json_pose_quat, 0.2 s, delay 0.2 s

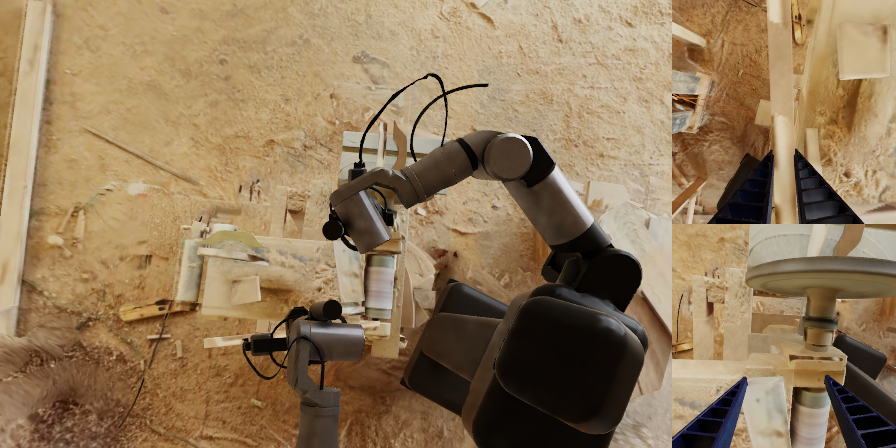R 428 -147 101, 5 -22 -97, -89 -46 5, 75. L 446 165 94, 28 19 -94, 55 -84 0, 20. Camera 397 48 1172, 7 -15 -99, -89 -46 0
{"right": {"position": [0.428, -0.147, 0.101], "rotation": [0.080, 0.851, -0.513, 0.080], "gripper": 0.075}, "left": {"position": [0.446, 0.165, 0.094], "rotation": [0.049, -0.944, -0.282, -0.164], "gripper": 0.020}}

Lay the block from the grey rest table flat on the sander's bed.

{"right": {"position": [0.447, -0.251, 0.127], "rotation": [0.078, 0.847, -0.523, 0.048]}, "left": {"position": [0.482, 0.070, 0.074], "rotation": [0.048, -0.942, -0.290, -0.163], "gripper": 0.000}}
